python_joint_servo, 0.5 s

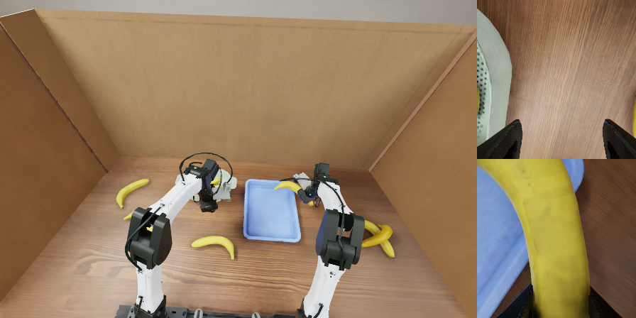R joints -10 122 97 -42 -9 -45, 497 -318 101, 42 8 -90, 55 -82 18, 32. L joints -18 115 100 -67 5 58, 393 111 135, 11 -12 -99, -96 -25 -8, 57. Camera -49 -19 901, 69 3 -72, 6 -100 2
right.servo_j([-0.171, 2.122, 1.688, -0.725, -0.162, -0.783])
right.gripper.move(0.032)
left.servo_j([-0.320, 2.006, 1.737, -1.166, 0.079, 1.009])
left.gripper.move(0.057)

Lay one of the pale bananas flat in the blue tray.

right.servo_j([-0.048, 2.278, 1.960, -0.868, -0.252, -0.954])
right.gripper.move(0.000)
left.servo_j([-0.390, 1.763, 1.360, -1.093, 0.042, 0.939])
